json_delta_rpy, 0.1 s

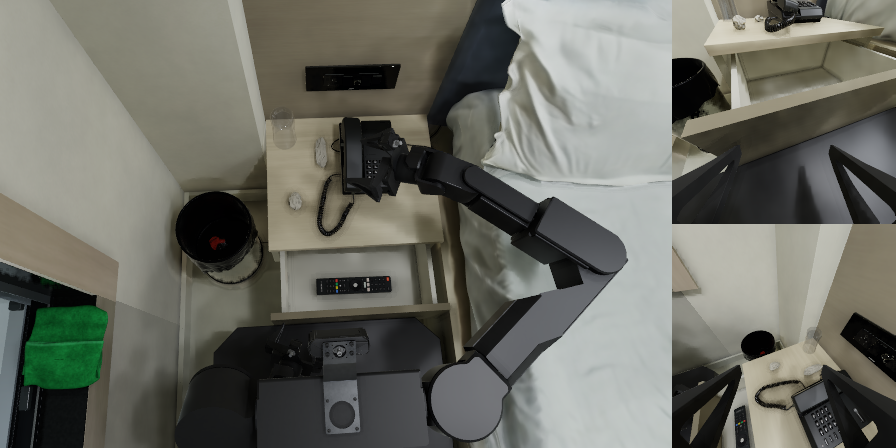R 468 -71 663, 37 84 -39, 92 -40 0, 92. L 157 67 322, 85 -31 -43, -34 -94 0, 99. Camera 50 38 1548, 31 -6 -95, -6 -100 4

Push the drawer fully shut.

{"left": {"position": {"x": 8.4, "y": 0.2, "z": 0.0}, "grip": 1.00}}
